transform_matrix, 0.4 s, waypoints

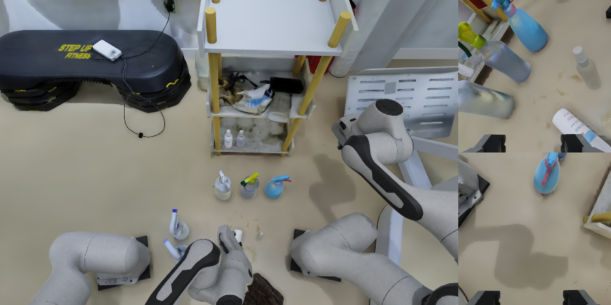R 311 -478 334, 0 -1 -100, 94 34 0, 46. L 43 -63 161, 69 -13 -72, -69 -45 -57, 41. Camera -85 -22 1148, 45 -3 -89, -4 -100 1
right matrix: -0.342 0.940 0.001 0.311 0.940 0.342 -0.006 -0.478 -0.006 -0.001 -1.000 0.334; gripper: 0.046
left matrix: 0.244 -0.686 0.685 0.043 -0.885 -0.447 -0.132 -0.063 0.397 -0.574 -0.716 0.161; gripper: 0.041

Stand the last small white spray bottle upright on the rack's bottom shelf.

right matrix: -0.343 0.939 0.001 0.311 0.939 0.343 -0.005 -0.478 -0.005 -0.001 -1.000 0.334; gripper: 0.045
left matrix: -0.318 -0.646 0.694 0.013 -0.941 0.307 -0.145 -0.058 -0.119 -0.699 -0.705 0.156; gripper: 0.042
